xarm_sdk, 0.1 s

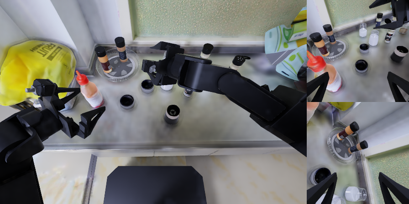R 547 25 180, 66 66 -37, 59 -16 79, 71. L 409 198 163, 76 -53 -37, -58 -81 -3, 97. Base. Camera 216 25 488, 50 -1 -86, 0 -100 1
right.set_servo_cartesian([547.0, 24.6, 180.3, 114.8, -29.4, 122.1])
right.set_gripper_position(601)
left.set_servo_cartesian([408.8, 198.5, 163.1, -175.7, -68.1, -39.4])
left.set_gripper_position(829)
base.move(0.0, 0.0, 0.0)

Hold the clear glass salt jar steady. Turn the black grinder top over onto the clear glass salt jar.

right.set_servo_cartesian([519.2, 5.1, 173.9, 118.5, -45.9, 113.2])
right.set_gripper_position(613)
left.set_servo_cartesian([445.8, 164.7, 157.8, -174.1, -68.2, -42.0])
left.set_gripper_position(772)
